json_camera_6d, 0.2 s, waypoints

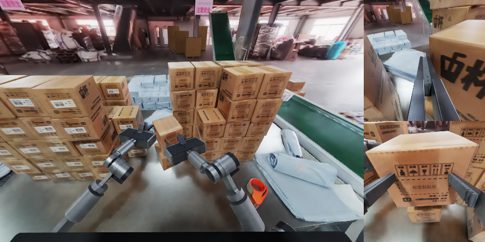R -44 91 641, -44 -23 87, 89 -24 39, 76. L -181 31 730, 27 -38 89, 96 18 -22, 0. Base. Head 0 36. Camera 754, 0 -81 -58
{"right": {"position": [-0.044, 0.091, 0.641], "rotation": [-0.115, -0.945, -0.307, 0.890, -0.235, 0.391], "gripper": 0.076}, "left": {"position": [-0.181, 0.031, 0.730], "rotation": [0.081, -0.908, -0.411, 0.959, 0.184, -0.218], "gripper": 0.000}, "base": [0.000, 0.000, 0.000], "head": [0.000, 0.628]}

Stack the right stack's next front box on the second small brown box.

{"right": {"position": [-0.048, 0.097, 0.651], "rotation": [-0.116, -0.945, -0.306, 0.889, -0.237, 0.393], "gripper": 0.076}, "left": {"position": [-0.185, 0.038, 0.740], "rotation": [0.081, -0.908, -0.411, 0.959, 0.183, -0.216], "gripper": 0.000}, "base": [0.000, 0.000, 0.000], "head": [0.000, 0.627]}
